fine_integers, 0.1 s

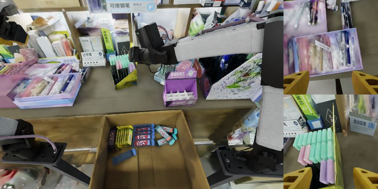R 394 24 192, 81 40 -44, 32 -92 -25, 48. L 270 448 308, 48 1 -88, 1 -100 -1, 51. Camera -149 -28 492, 69 5 -72, 5 -100 -2
39427,2373,19166,-23723,-2146,-13912,4801,27047,44760,30794,-30307,-96,-7796,5109

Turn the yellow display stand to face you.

42611,3026,16211,-24157,-2369,-13911,4810,27049,44760,30802,-30309,-94,-7794,5228
